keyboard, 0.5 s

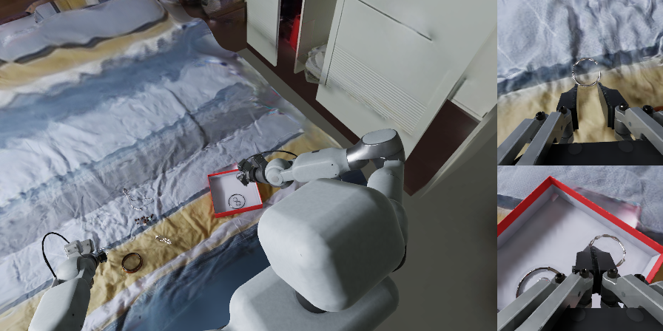R -44 1158 727, -48 79 39, 64 0 77, 3. L -561 1174 385, -21 88 42, 90 0 44, 21. Camera 1228, 0 82 57, 100 0 0

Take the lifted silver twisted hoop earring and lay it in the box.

R> x3 L> a15 f2 s7 q2
